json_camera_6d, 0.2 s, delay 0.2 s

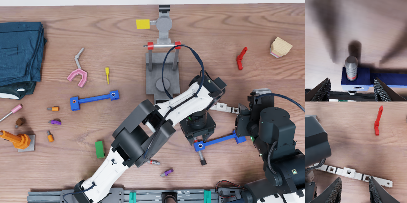R 266 15 733, -4 -56 83, 100 -8 0, 29. L 151 132 869, 11 75 66, 96 -26 12, 45. Camera 891, 0 -33 -94
{"right": {"position": [0.266, 0.015, 0.733], "rotation": [-0.068, -0.827, -0.558, 0.997, -0.081, -0.002], "gripper": 0.029}, "left": {"position": [0.151, 0.132, 0.869], "rotation": [-0.261, -0.614, 0.745, 0.958, -0.257, 0.125], "gripper": 0.045}}

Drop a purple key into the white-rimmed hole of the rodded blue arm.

{"right": {"position": [0.223, 0.062, 0.753], "rotation": [-0.504, -0.749, -0.430, 0.811, -0.582, 0.064], "gripper": 0.029}, "left": {"position": [0.121, 0.053, 0.834], "rotation": [-0.329, -0.642, 0.692, 0.921, -0.380, 0.086], "gripper": 0.046}}
